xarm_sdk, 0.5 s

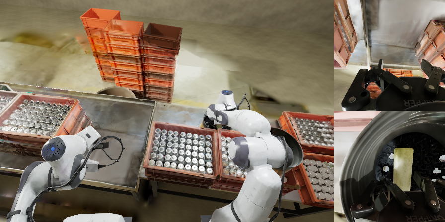R 614 -402 96, -13 -12 -98, 14 98 -14, 59. L 348 359 362, 49 0 -87, 1 100 1, 88. Camera -42 33 1126, 62 -3 -78, -2 -100 3
right.set_servo_cartesian([614.3, -402.0, 95.8, -172.1, -6.2, 171.3])
right.set_gripper_position(564)
left.set_servo_cartesian([347.6, 359.0, 361.6, 179.6, 29.2, 179.5])
left.set_gripper_position(844)

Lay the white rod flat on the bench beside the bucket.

right.set_servo_cartesian([612.2, -401.5, 96.9, -172.1, -6.4, 171.3])
right.set_gripper_position(174)
left.set_gripper_position(850)
